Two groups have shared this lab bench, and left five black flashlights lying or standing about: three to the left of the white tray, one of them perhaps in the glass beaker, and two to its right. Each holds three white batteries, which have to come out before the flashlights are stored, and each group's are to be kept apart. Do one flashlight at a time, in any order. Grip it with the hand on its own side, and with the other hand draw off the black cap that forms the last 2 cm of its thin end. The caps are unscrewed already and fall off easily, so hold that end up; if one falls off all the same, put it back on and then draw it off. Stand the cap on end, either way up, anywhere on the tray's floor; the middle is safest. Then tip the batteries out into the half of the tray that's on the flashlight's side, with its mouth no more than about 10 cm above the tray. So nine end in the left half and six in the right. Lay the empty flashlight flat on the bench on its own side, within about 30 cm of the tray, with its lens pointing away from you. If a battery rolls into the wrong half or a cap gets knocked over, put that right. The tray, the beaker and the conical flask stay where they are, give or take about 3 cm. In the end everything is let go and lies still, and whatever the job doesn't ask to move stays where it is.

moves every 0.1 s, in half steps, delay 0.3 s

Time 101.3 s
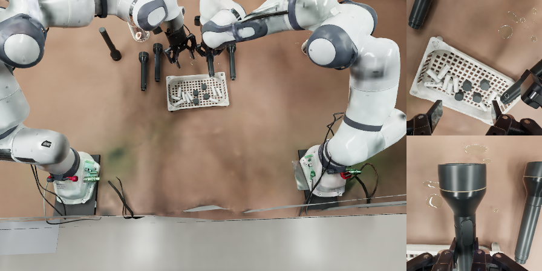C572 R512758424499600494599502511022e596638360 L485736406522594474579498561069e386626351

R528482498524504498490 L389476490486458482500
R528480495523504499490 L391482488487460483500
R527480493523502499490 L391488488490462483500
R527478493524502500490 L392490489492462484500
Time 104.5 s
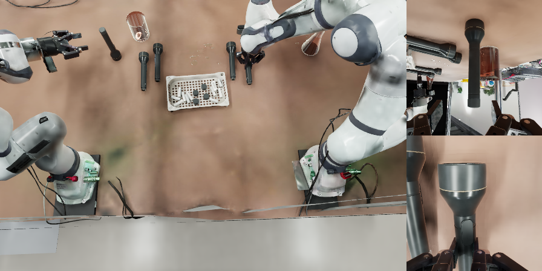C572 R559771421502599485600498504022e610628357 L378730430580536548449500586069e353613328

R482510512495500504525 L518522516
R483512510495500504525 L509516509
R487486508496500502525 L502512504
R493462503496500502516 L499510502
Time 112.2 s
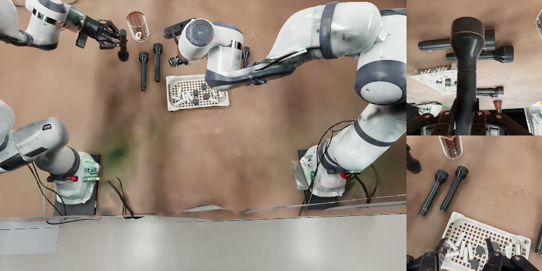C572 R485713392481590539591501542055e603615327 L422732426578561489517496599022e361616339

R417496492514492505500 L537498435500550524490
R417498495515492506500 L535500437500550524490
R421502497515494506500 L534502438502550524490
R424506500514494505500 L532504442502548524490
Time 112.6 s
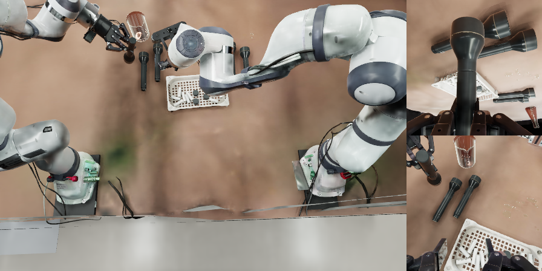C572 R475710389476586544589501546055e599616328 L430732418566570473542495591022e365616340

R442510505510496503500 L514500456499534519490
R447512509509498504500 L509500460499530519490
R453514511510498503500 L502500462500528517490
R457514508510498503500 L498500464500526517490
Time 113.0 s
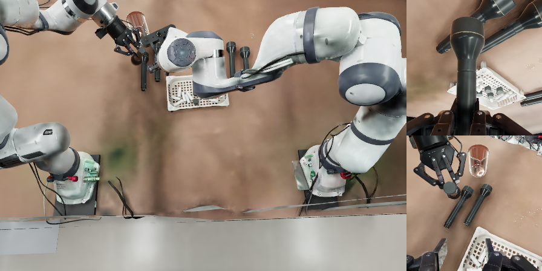C572 R466708387471583548586501550055e595619329 L439733411551578463564495577022e369617340

R458516507509498504500 L500498466500526517490
R461516506508498503500 L498496469500522514490
R463514508508498503500 L493496473500520514490
R465514507508498503500 L489496475498516513490
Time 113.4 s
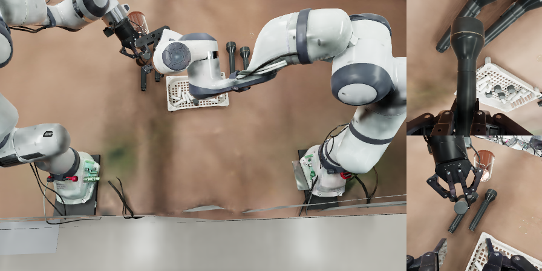C572 R461708387470581550586500552055e592621330 L444734407542581460574495567022e372617341

R467516508508498503500 L486498478498516513490
R467516508508498503500 L486498478498516513490
R467518508508498503500 L486498478498516513490
R471516506505498503500 L484496481499512512490
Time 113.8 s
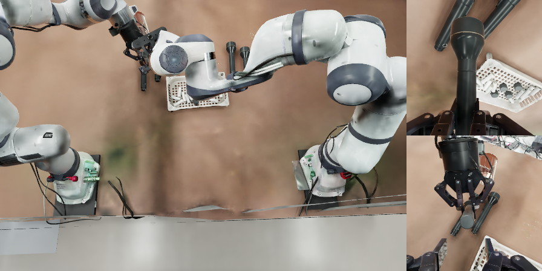C572 R459708387468580551585500552055e591622330 L447735404536584459580495560022e373617340

R477516505 L480494483497508510490
R479514505 L477494488496506509490
R482514504 L471494492496504509490
R482512504 L471494492496504509490
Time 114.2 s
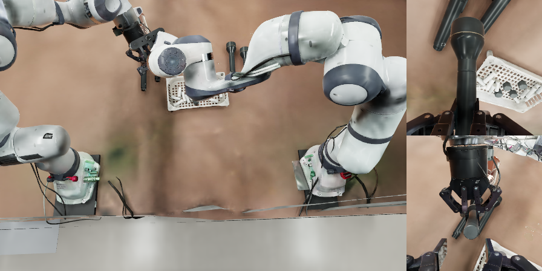C572 R457709387467579552585500553055e589623331 L449735402532585458583496555022e374617341

R482514504 L471494492496504509490
R485514504 L476494493496502509490
R489510502 L481494496497500508490
R493504503 L487496498497498505490
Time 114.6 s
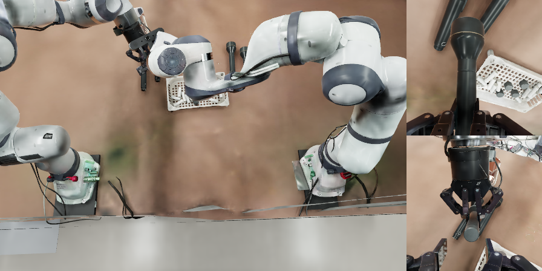C572 R456709388467579552585500553055e589624331 L449735402530585458584496554022e375617341

L491496499
R502496501 L496498499
R503496500
R504498498
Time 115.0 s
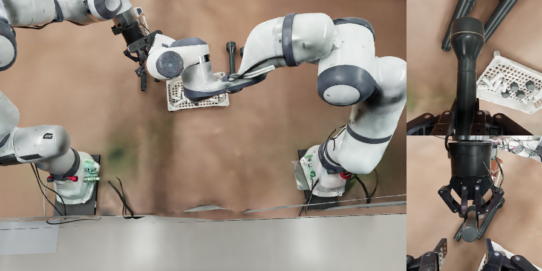C572 R454711388466578553584500554055e587625332 L446734401527585456585500553022e374617341

R504498498
R506498499
R506498499
R506498499
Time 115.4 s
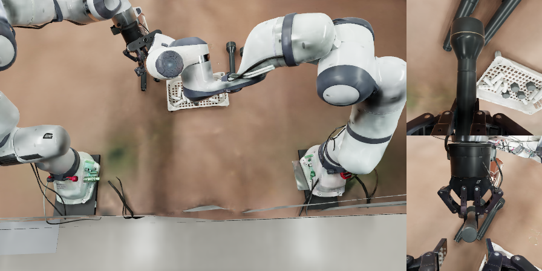C572 R454711388466578553584500554055e587625332 L446734401527585456585501553022e374617341

R506498499
R506498499
R506498499
R506498499
R506498499
R506500499
R506500499
R506500499
R504500498
R503500500
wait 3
R495518514
R489532526497500498500
R480546535
R469558539
R462554536
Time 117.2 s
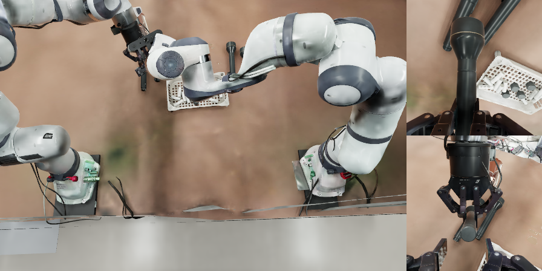C572 R454711388467578553585500553055e587625332 L446734401527585456585500553022e374617341

R457548533
R460532525
R463518518
R467510511
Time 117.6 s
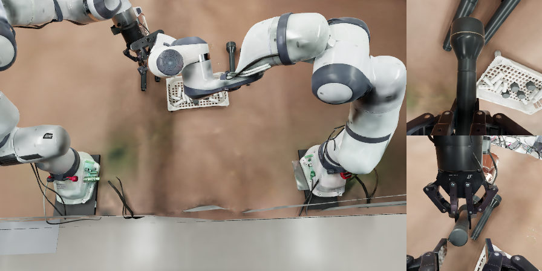C572 R455717393469579553586499552055e585627334 L446734401527585456585500553022e374617340

R471506509
R473506507
R473506507
R475508507500496500460
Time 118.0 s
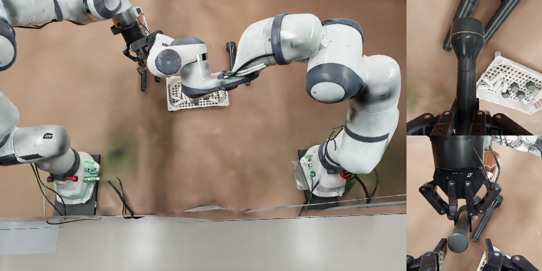C572 R454720394469579552586500552055e583630335 L446734401527585456585500553022e374617340

R482508504498498499460
R490502497498498499460
R497494493498500499460
R511474481498500499470
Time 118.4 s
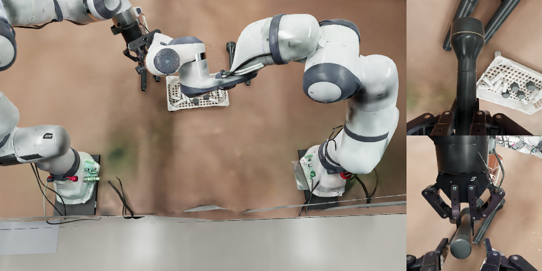C572 R451720395468579552585500553046e582631336 L446734401527585456585500553022e374617340

R523458472498502499472
R544464470490510493472
R567470469479518488472
R587496479473524483490 L501510508509504504490
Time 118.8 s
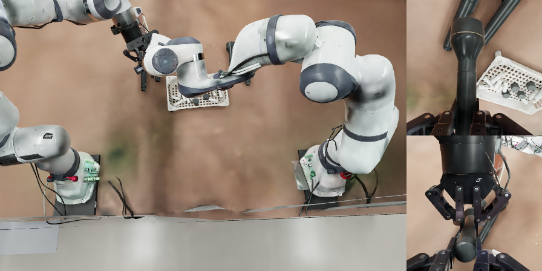C572 R450720395467579552584500554028e581632336 L446734401527585456585501553022e374617340

R602524492468526479490 L500516517519512508490
R609548502468526479490 L498524523528518515490
R613564507468526479490 L494528525533522519490
R619576512469526478490 L483530524535526520490
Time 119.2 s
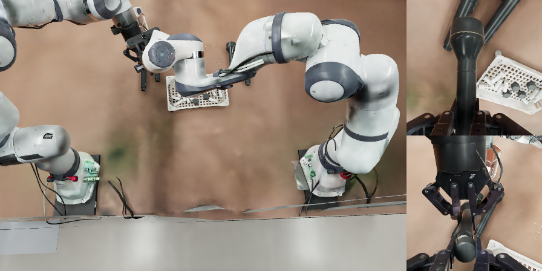C572 R453718393473584547588502548028e583630336 L446734401526586456585500552022e375617340

R624586515469526475490 L472532522535528520490
R631594520469528475490 L463530520535528520490
R619576519476522475490 L456522510524522517490
R630584522475522473490 L448520507523524519490
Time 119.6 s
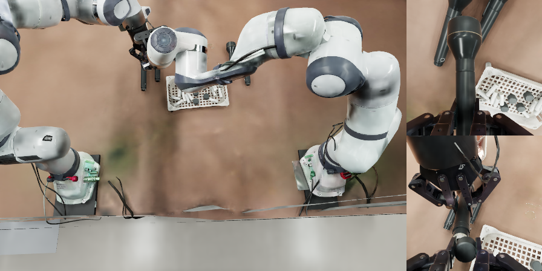C572 R460724394478591536592506540028e584631339 L450738406518594470589498545022e378617340

R624570520483518473490 L441512500514518518490
R637586525479522470490 L436516503520522520490
R633578524483518468490 L432510498513520519490
R630570524488516469490 L429506493507516517490
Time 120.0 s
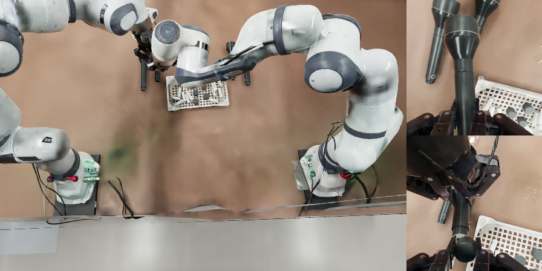C572 R463730395480594527594510533028e585632342 L453741410512598484593495537022e380617339

R642584528482518467490 L424508497512520521490
R641578530485518467490 L424506497510518520490
R639574529486516468490 L422504496509516519490
R633566527492514467490 L421500490502512518490
